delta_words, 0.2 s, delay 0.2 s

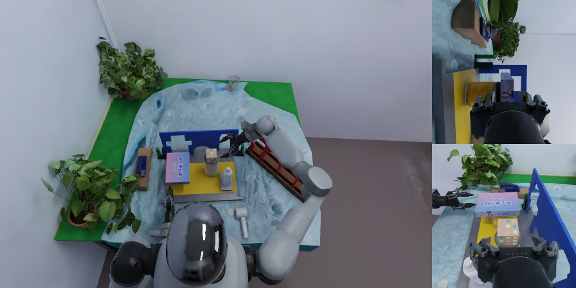R 29 1148 715, -73 68 -2, -4 -1 100, 91. L -228 1255 541, -6 -3 100, -2 -100 -3, 54. Camera 1397, 1 84 55, 100 -1 0

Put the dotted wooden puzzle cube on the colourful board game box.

R left 39 down 39 near 8 ccw 1 tipright 2 close 1 L up 1 tipaway 0 open 1
